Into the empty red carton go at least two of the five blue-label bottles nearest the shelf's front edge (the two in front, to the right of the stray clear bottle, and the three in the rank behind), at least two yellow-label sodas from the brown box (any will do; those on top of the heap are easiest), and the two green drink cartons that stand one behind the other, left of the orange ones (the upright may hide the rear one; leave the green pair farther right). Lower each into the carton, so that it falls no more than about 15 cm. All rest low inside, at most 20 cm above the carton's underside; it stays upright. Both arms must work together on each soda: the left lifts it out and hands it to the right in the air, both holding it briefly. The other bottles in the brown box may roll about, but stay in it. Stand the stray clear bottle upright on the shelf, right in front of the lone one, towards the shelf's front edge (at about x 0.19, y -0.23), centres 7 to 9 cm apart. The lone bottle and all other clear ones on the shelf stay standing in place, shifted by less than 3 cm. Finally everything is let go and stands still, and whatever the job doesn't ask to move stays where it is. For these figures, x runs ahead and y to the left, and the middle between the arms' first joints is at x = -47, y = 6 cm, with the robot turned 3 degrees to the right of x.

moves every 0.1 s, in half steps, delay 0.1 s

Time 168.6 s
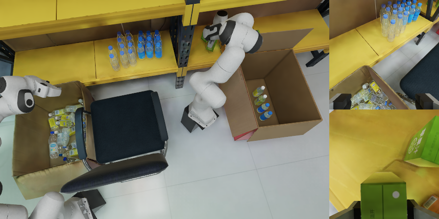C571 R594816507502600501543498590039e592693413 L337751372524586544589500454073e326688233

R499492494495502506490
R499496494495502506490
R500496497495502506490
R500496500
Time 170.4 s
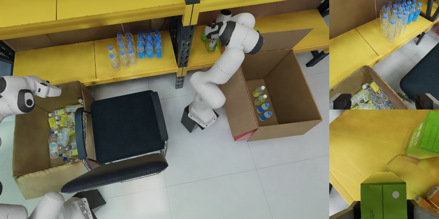C571 R597813501498600499549502587039e590690408 L337751372524586544589500454073e326688233

R521470412501518493490
R523470403502520494490
R519476421502516494490
R522476418503518492490
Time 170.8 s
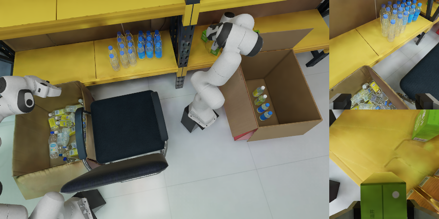C571 R601809490499600496557504582040e585684400 L337751372524586544589500454073e326688233

R523476416503520492490
R525476410505522491490
R523480426505518491490
R525476423505518491490
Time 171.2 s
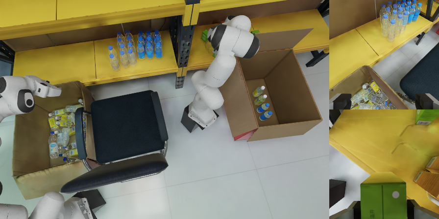C571 R604806479499600495565504576040e577680394 L337751372524586544589500454073e326688233

R529474421505522491490
R536472413503524490490
R532476428503518490490
R540474427503518490490
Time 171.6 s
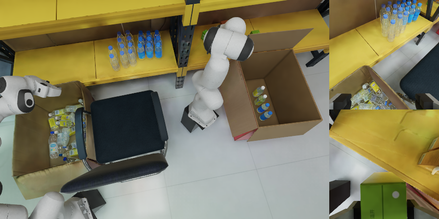C571 R607803468499600495573504568040e568677388 L337751372524586544589500454073e326688233

R547472425502522491490
R556470420502524491490
R548474433501520493490
R553472437501520493490e471496466
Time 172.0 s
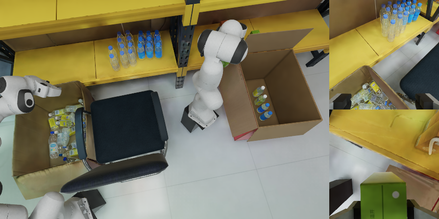C571 R614800458500600495580503560040e561676384 L337751372524586544589500454073e326688233

R559470439499520494490e478496470
R565468437501524496490
R550474453501518496490
R556474458501516496490
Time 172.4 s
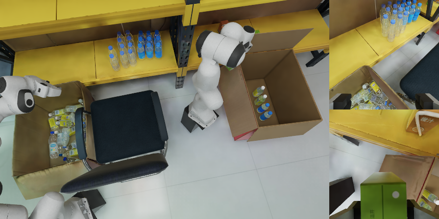C571 R623797450500600496587502550040e559675381 L337751372524586544589500454073e326688233

R565474460501516496490
R581470459500520497490
R570474466500516497490
R578476473500516497490
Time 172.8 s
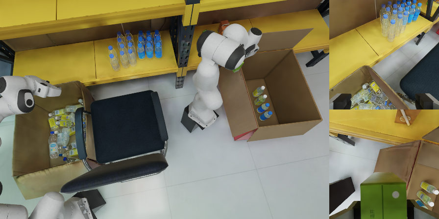C571 R631794444500600497591502541040e559675379 L337751372524586544589500454073e326688233

R586482476500516497490
R595486476498518499490
R583494482498514499490
R587514480497516500490
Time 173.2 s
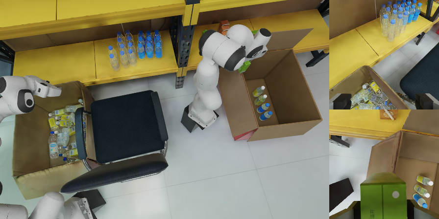C571 R641789440500600499594500533040e561675379 L337751372524586544589500454073e326688233

R591532478497518500490
R601542473496524502490
R585540480496520499490
R585552480496522499490
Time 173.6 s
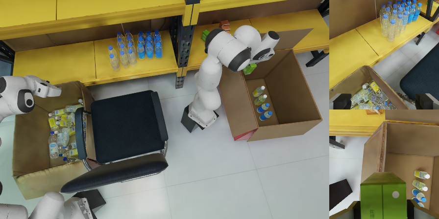C571 R651790436498600499597502524040e568675380 L337751372524586544589500454073e326688233

R583562479497524498490
R588570473497528498490
R576562478498522496490
R574570477495522496490
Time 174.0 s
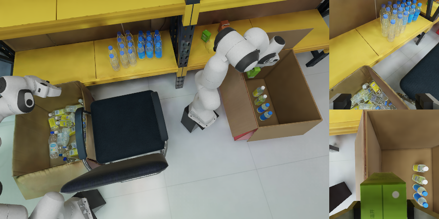C571 R660796432497600499599503513040e578677381 L337751372524586544589500454073e326688233

R571576475497522495490
R574584472497526495490
R561572477497520495490
R561578474495520496490
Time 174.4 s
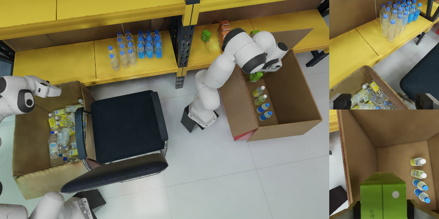C571 R668804427496600499600504501040e588680382 L337751372524586544589500454073e326688233

R561584474495522496490
R564592471497524495490e587548523
R554580477497520495490e574542523
R551586477495520496490
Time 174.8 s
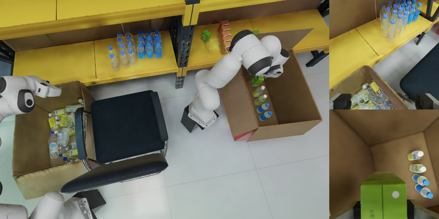C571 R674814423495600499599504491040e597684383 L337751372524586544589500454073e326688233

R549590480495520496490
R550596479497524495490
R542582482497518495490
R542588480495518496490
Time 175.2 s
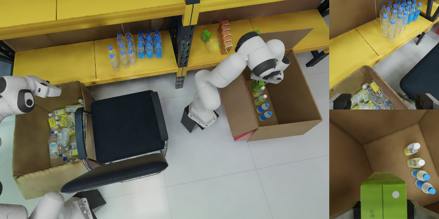C571 R679824418495600500598505480040e606689384 L337751372524586544589500454073e326688233

R543592478495520496490
R547600473495522496490
R540586478497518495490
R540590475497518495490
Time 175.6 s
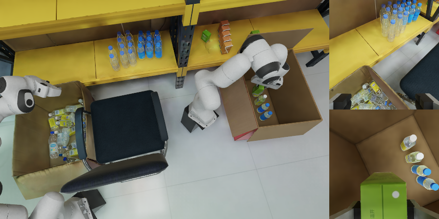C571 R683834414494600499596506471040e614696385 L337751372524586544589500454073e326688233

R541594474497518495490
R542600470497520498490
R537586476498516496490
R537592473498518496490
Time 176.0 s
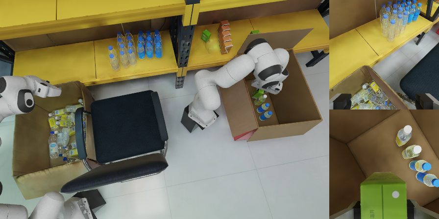C571 R687844410494600499593505464040e621703386 L337751372524586544589500454073e326688233

R536596470498520496490
R539604464498522496490
R534588471498516496490
R534594471498516496490
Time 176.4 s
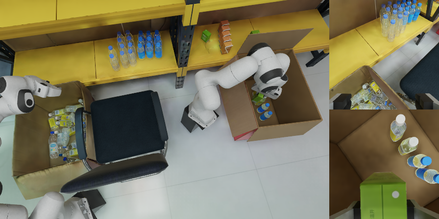C571 R691854406493600499590506456040e627711387 L337751372524586544589500454073e326688233

R533596468498516496490
R534604463498518496490
R529590470498516496490
R529594467499514494490
